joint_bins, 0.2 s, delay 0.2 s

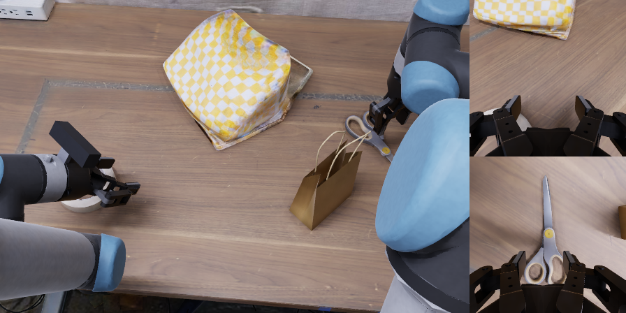R joints -192 -61 94 -124 -90 135, 649 -252 79, 0 0 -100, -55 84 0, 48. L joints -182 -70 140 -194 -115 30, 489 258 81, 50 -45 -74, -66 -76 2, 68. Camera 54 16 847, 54 4 -84, 7 -100 0

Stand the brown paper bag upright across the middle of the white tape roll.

128 128 128 128 128 128 144 105 121 125 137 142 111 203
